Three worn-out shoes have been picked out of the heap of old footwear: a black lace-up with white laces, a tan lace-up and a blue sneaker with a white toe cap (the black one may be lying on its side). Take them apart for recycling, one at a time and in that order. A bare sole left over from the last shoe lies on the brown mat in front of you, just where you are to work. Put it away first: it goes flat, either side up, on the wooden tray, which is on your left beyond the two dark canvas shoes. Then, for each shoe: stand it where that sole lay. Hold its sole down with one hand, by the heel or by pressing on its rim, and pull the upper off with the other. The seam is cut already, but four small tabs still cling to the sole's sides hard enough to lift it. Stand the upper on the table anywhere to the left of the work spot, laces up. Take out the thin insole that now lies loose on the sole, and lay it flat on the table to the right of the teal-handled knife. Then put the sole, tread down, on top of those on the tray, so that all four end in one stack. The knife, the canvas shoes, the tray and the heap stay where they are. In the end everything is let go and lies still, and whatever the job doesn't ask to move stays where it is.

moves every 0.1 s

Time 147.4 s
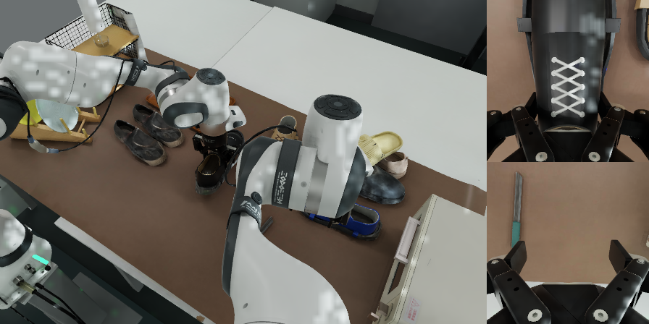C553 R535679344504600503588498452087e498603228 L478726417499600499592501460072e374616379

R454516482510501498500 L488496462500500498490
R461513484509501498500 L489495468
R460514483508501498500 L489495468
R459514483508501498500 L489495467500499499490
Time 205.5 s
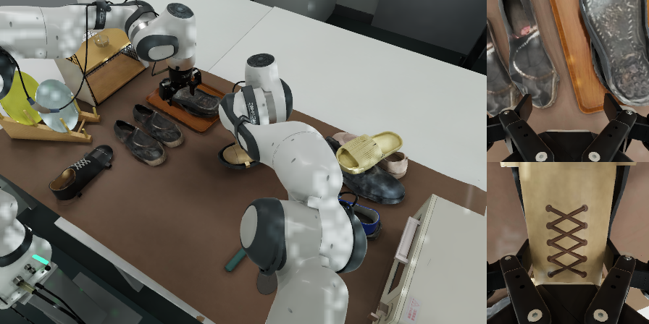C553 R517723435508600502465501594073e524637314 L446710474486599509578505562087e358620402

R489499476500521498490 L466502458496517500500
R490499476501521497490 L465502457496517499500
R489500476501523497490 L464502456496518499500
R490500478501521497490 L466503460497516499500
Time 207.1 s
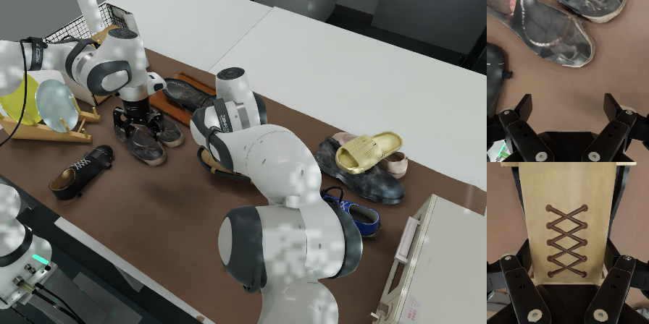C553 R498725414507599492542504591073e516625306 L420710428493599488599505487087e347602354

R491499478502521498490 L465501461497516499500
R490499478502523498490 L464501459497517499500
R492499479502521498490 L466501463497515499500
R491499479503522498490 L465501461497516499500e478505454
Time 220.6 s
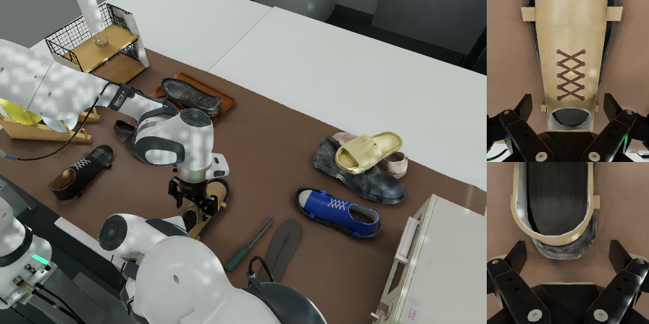C553 R454736353520592533588498452087e495601260 L462729373488598483587502451087e362610379

R494511502 L503516495
R494511502499500503500 L503516495
R494510502499500503500 L503516496
R494510502499500503500 L503516495
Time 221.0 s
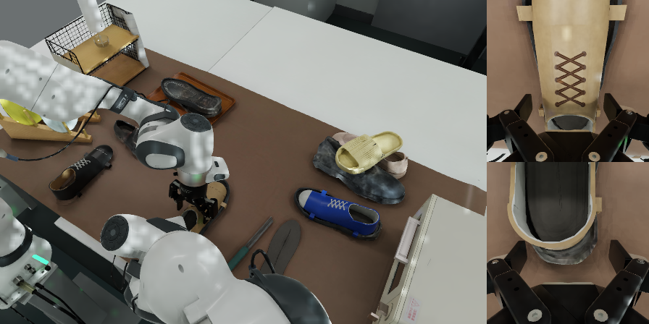C553 R455738353520592534588498452087e496602263 L462732373488598483587502451087e364611380

R494510502499500503500 L503516495
R493509501499500503500 L503513495
R493508500499500503500 L503509496
R493506499 L503507497
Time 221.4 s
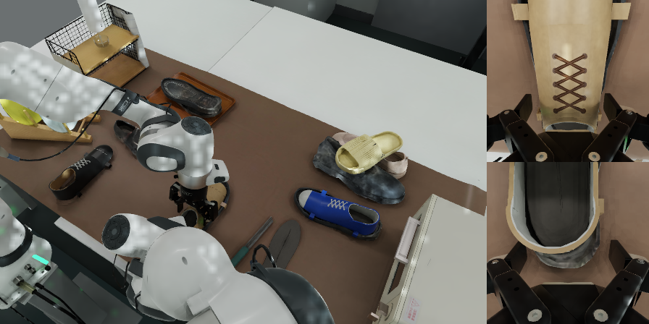C553 R455739354520592533588498452087e496602265 L462734372488598483587502451087e365612382

R493505499 L503505497
R494505499 L503505497
R494505499 L503505497
R495505498 L502505497
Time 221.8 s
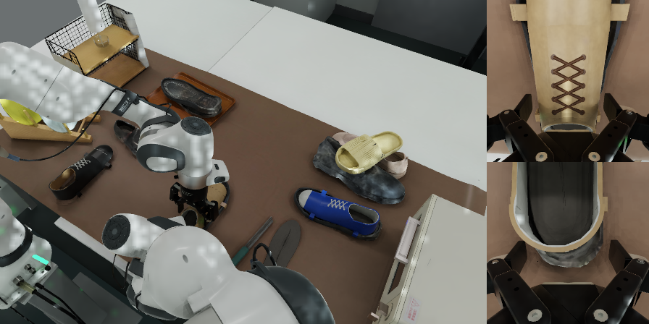C553 R454740354519592533588499452087e496602265 L462735372489598483588501452087e365612382

R497504499 L501504497
R498502499 L501502498
hold
hold
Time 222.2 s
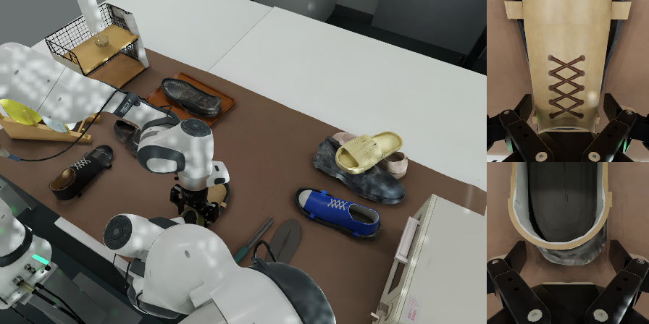C553 R453741354518593533588500452087e496603267 L463736371490598482588500452087e365613383

hold
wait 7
R501499500500500500460 L500499501500500500460
R501499500500500500460 L500499501500500500460
R501499500500500500460 L500499501500500500460
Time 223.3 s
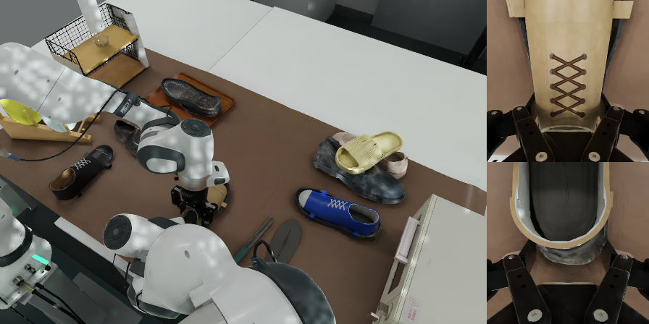C553 R453741354518593532588500452070e496603267 L462736371489598482588501452070e365613383

R501499500500500500460 L501499500499500499460
R501499500500500500460 L501499500499500499460
R501499500500500500460 L501499500499500499460
hold
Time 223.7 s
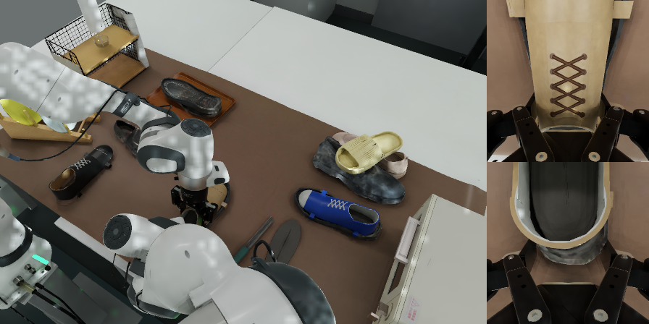C553 R453741354518593533588500452069e496603267 L462736371489598482588501452071e365613383

hold
hold
hold
hold
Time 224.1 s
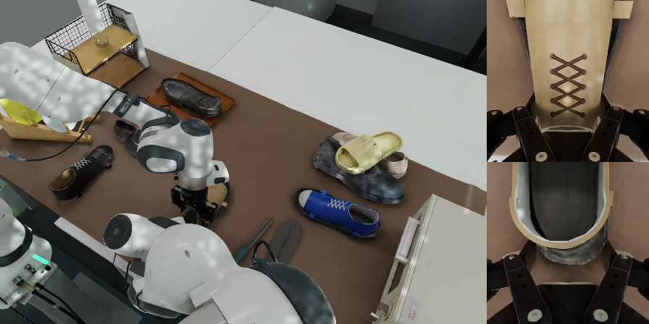C553 R453741354518593533588500452069e496603267 L463736372490598482588500452071e365613383

hold
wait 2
R500501499
R500503499
R500503499
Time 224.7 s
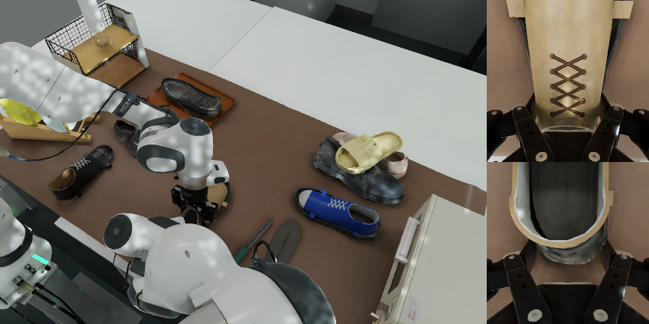C553 R453741354518593533588500452069e496603267 L463736372490598482588500452071e365613383

R500503499
R500503499 L499493499
R500503499 L499486499
R500503499 L499479499
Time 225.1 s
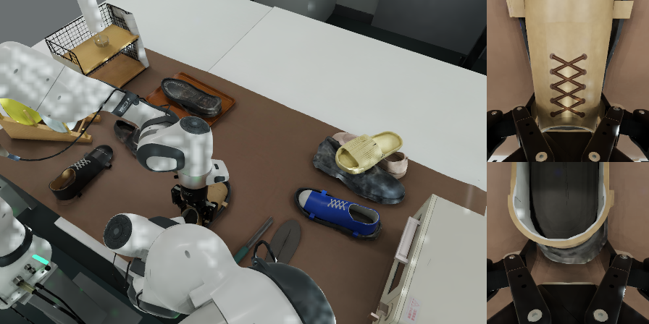C553 R453741354518593533588500452069e496603267 L463736372491598481588499452071e365613383

R500503499 L499473499
R500503499 L496460500
R500503499 L494450502
R500503499 L492457503504501501490
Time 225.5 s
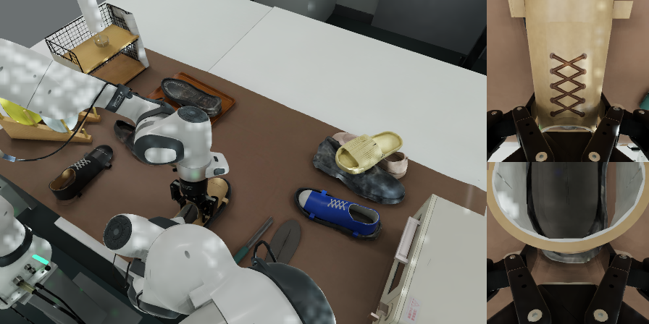C553 R453741354518593533588500452068e496603267 L464726371492597478589496454071e361610379

R500502500 L478464511505501502490
R500502500 L466471517504501503490
R500502500 L459475521503502503490
R500501500 L456483523504501503490
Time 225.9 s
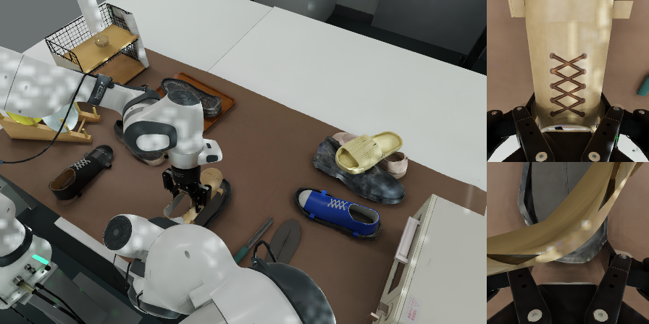C553 R453741354518593533588500452068e496603267 L459717374493597477588496453071e356605369

L458489521505501503490
R500500500 L462494517505501503490
L466496514505501503490
R500499500 L471496512504501502490
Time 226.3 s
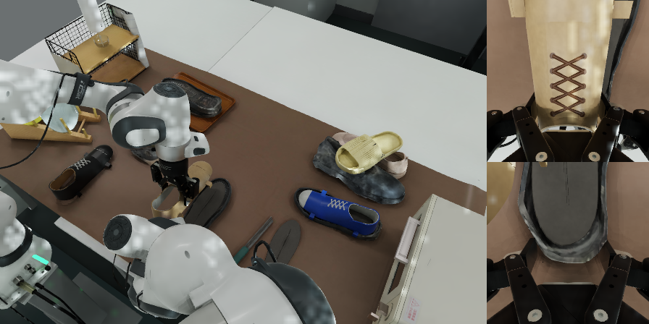C553 R453741354518593533588500452068e496603267 L452716378492597479588497453071e352603360

L475496511503501502490
L478496510503501502490
R500498500 L479495509503501502490
L480495508502501502490
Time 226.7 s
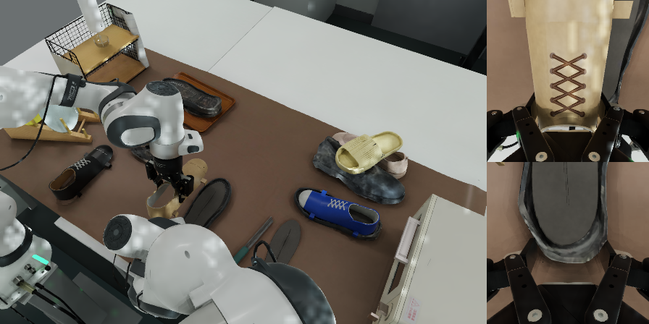C553 R453741354518593533588500452068e496603267 L448716380492598480588497453071e350603355

R500498500 L480495507502501502490
R500498500 L482495506502501503490
R500498500 L484495505502501503490
R500498500 L487495503502501502490
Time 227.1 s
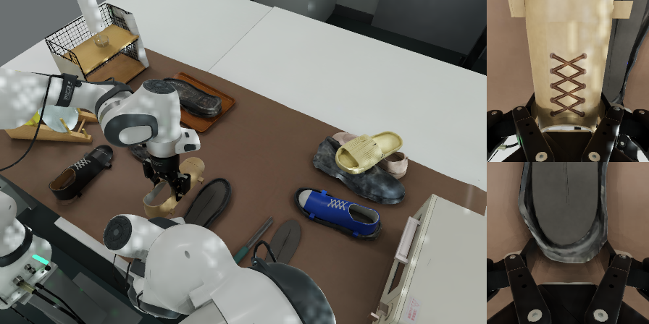C553 R453741354518593533588500452068e496603267 L446716381492598480588498453071e349603353

R500498500 L489495503
R500498500 L489496503
R500498500 L489496503
R500498500 L490496502
